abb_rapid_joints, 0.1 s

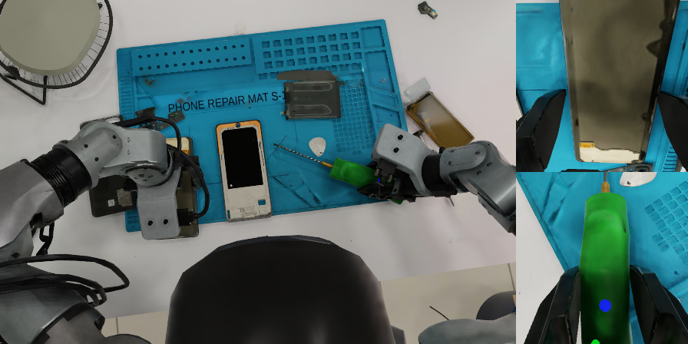R joints -28 -67 37 -5 41 25 47, 213 -153 25, 9 62 -78, 85 -45 -27, 32. L joints -85 61 -97 4 26 -39 -52, 226 144 17, -8 -1 -100, 0 100 -1, 69. Camera 110 20 730, 18 -1 -98, -7 -100 0
T_ROB_R: MoveAbsJ [-27.7,-67.2,37.4,-4.9,40.9,25.4,46.9], vmax, fine, tool0;
T_ROB_R: g_MoveTo 32.2;
T_ROB_L: MoveAbsJ [-84.7,61.0,-97.1,3.5,26.5,-39.2,-52.1], vmax, fine, tool0;
T_ROB_L: g_MoveTo 68.8;

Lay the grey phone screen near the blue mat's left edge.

T_ROB_R: MoveAbsJ [-27.7,-67.2,37.6,-5.3,40.9,26.4,46.0], vmax, fine, tool0;
T_ROB_R: g_MoveTo 15.4;
T_ROB_L: MoveAbsJ [-84.5,61.0,-97.2,3.6,26.4,-39.1,-52.2], vmax, fine, tool0;
T_ROB_L: g_MoveTo 54.8;
